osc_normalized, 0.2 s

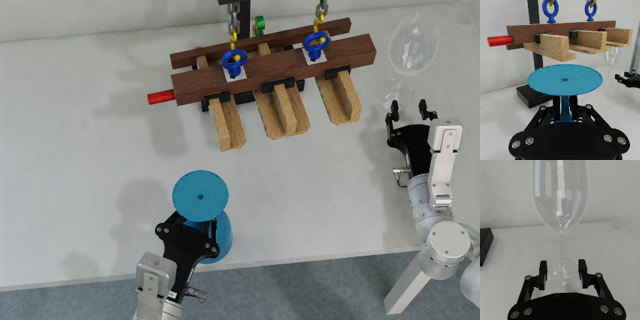R 660 -262 70, 100 -1 -8, -1 -100 1, 39. L 460 86 185, 90 -40 16, -41 -91 0, 11. Camera 93 53 1040, 45 -2 -89, -5 -100 0

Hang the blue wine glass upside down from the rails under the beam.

[0.000, 0.000, 0.000, 0.000, 0.000, 0.000, -0.18, 0.040, -0.149, -0.004, 0.006, 0.007, -0.011, 1.00]
